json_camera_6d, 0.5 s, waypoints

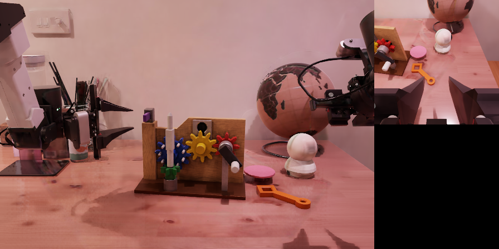R 277 -4 594, 0 36 93, 100 0 0, 37. L -138 -12 794, 93 -9 37, 0 -97 -24, 40. Camera 350, 0 -97 -23
{"right": {"position": [0.277, -0.004, 0.594], "rotation": [0.001, -0.933, 0.359, 1.000, 0.000, -0.003], "gripper": 0.037}, "left": {"position": [-0.138, -0.012, 0.794], "rotation": [-0.376, -0.223, 0.899, 0.001, -0.971, -0.240], "gripper": 0.040}}

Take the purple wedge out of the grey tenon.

{"right": {"position": [0.277, -0.004, 0.594], "rotation": [0.001, -0.933, 0.360, 1.000, 0.000, -0.002], "gripper": 0.038}, "left": {"position": [-0.108, -0.015, 0.806], "rotation": [-0.381, -0.223, 0.897, 0.001, -0.971, -0.240], "gripper": 0.041}}
